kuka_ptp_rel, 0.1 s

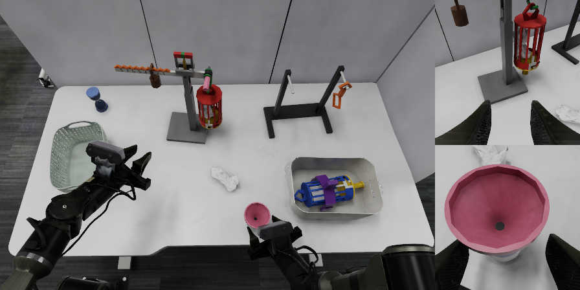R joints 87 95 -10 74 -48 -16, 163 -110 58, 72 30 -62, 40 -92 1, 68. L joints -8 57 -30 -74 18 86, 295 192 244, 78 -42 -46, -47 -88 0, 33. Camera -1 11 857, 46 0 -89, -1 -100 0

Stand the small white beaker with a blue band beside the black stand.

R: PTP_REL {A1 -0.70, A2 0.92, A3 -0.07, A4 -1.48, A5 -0.22, A6 1.12}
R: GRIP(68.0)
L: GRIP(34.4)
